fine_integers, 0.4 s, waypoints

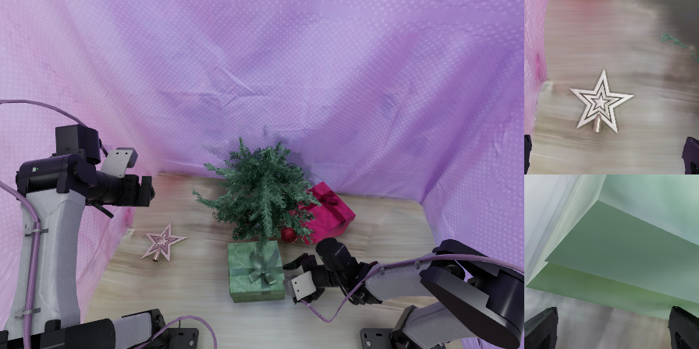R 159 -31 42, 14 79 -60, 79 28 55, 63. L 273 351 310, 49 0 -87, -2 -100 -1, 90. Camera -101 19 828, 64 3 -77, 1 -100 -3
15857,-3105,4211,-12225,-22749,-12303,6296,27255,35147,30989,-30337,403,-7923,8960

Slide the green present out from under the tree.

16276,4863,5869,-12878,-22419,-13573,6256,27254,35147,30990,-30337,403,-7923,8960
